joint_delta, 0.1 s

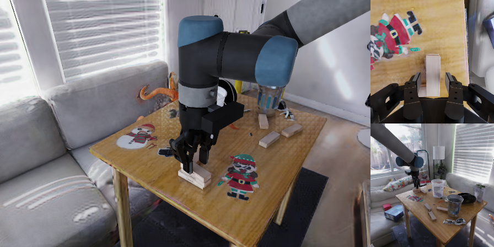R joints -172 -65 103 -128 -90 200, 563 214 64, 0 0 -100, 21 98 0, 40. Camera 336 594 431, 48 -71 -52, -83 -56 0

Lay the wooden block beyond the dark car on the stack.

R519448460589500519501
